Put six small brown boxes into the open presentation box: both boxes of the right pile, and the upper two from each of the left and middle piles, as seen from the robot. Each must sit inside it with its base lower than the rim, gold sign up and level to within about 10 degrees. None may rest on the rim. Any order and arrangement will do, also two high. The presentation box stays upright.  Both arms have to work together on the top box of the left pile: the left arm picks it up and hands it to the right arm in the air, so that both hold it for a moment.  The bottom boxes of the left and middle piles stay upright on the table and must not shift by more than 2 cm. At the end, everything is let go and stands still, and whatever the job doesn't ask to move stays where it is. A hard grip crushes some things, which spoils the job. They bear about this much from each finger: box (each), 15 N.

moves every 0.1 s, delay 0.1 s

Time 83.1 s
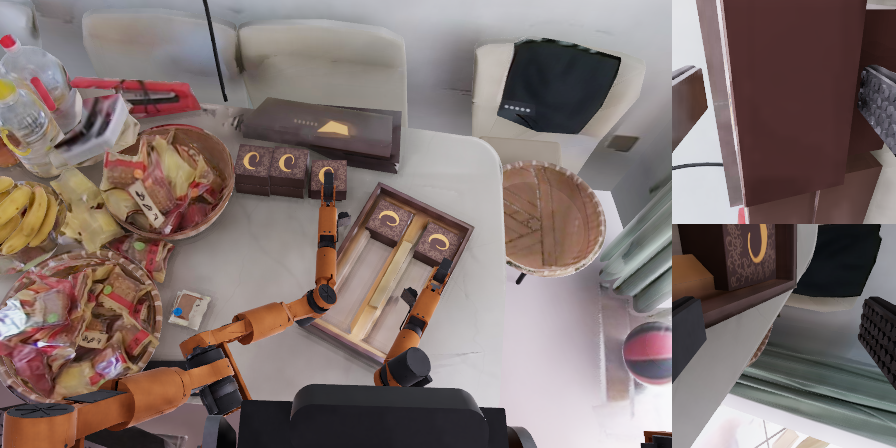C563 R562810383543542580522409536072e576781257 L499823446502527596499596473071e446761324

L501499505
L500498503500501500495
L500495501500501499495
L499496499500500499495
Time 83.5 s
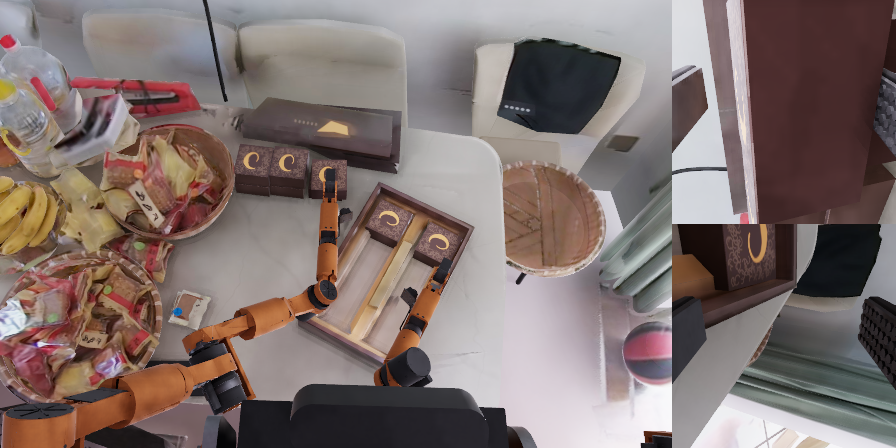C563 R562810383543542580522409536072e576781257 L501820447503526596500596474068e447760324

L499497499500500500495e498506493
L499496499500500500495
L499496499500500500495
L499496499500500500495
